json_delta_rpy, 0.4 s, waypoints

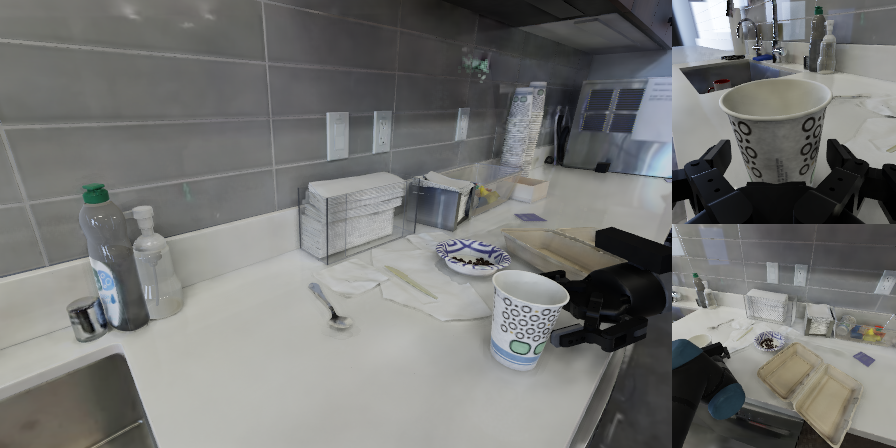R 348 49 66, 52 83 -22, 84 -54 -4, 85. Camera 228 491 341, 73 -59 -35, -63 -78 0

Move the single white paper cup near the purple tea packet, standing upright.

{"arm": {"position": {"x": 9.6, "y": 15.1, "z": -2.8}, "rotation": {"roll": -1.3, "pitch": -1.9, "yaw": 0.5}}}
